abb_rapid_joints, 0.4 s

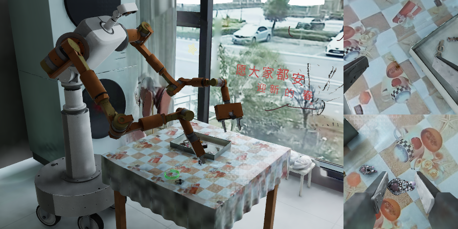R joints -5 64 47 -78 35 71 18, 597 -134 62, 34 21 -92, 53 -85 0, 32. L joints -1 77 -69 -62 -35 72 23, 676 232 95, 33 -41 -85, -78 -63 0, 84. Camera 999 -1677 881, -32 88 -34, 94 34 0
T_ROB_R: MoveAbsJ [-5.2,64.1,47.0,-78.4,34.8,71.1,17.7], vmax, fine, tool0;
T_ROB_R: g_MoveTo 31.7;
T_ROB_L: MoveAbsJ [-0.7,77.1,-69.3,-62.0,-35.4,71.6,22.5], vmax, fine, tool0;
T_ROB_L: g_MoveTo 84.0;

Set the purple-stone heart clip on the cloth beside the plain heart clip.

T_ROB_R: MoveAbsJ [-3.9,78.3,49.6,-70.3,19.4,75.4,31.8], vmax, fine, tool0;
T_ROB_R: g_MoveTo 28.5;
T_ROB_L: g_MoveTo 83.9;
